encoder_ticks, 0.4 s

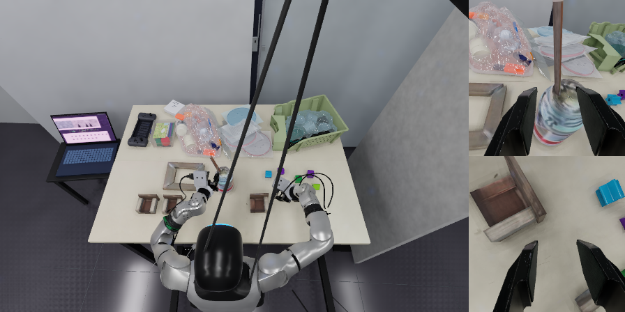R joints -70 -75 77 20 50 12 51, 344 -214 71, 35 46 -81, 89 -45 13, 39. L joints -46 38 -23 -24 -85 37 55, 382 62 175, 93 -24 -28, -18 -95 24, 37. Camera -97 -40 1034, 55 1 -84, 0 -100 -1
1247,1189,2924,2281,2619,2184,2626,39,1528,2484,1790,1777,1084,2465,2670,37

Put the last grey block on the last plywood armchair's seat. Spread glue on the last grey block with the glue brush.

1386,1107,2881,2220,2782,2120,2445,40,1528,2484,1790,1777,1084,2465,2670,38
